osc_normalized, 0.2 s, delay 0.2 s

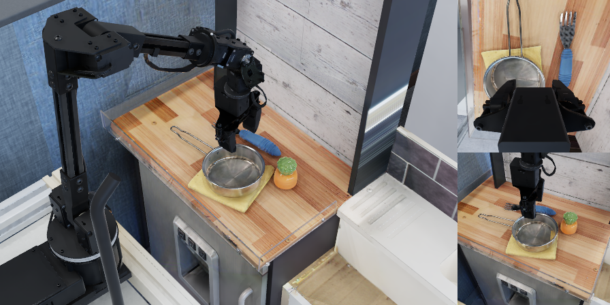R 295 24 79, 4 1 -100, 97 23 4, 48. Camera -184 -559 816, 43 55 -72, 78 -62 0

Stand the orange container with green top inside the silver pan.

[0.040, -0.071, -0.003, 0.001, -0.006, -0.001, -1.00]
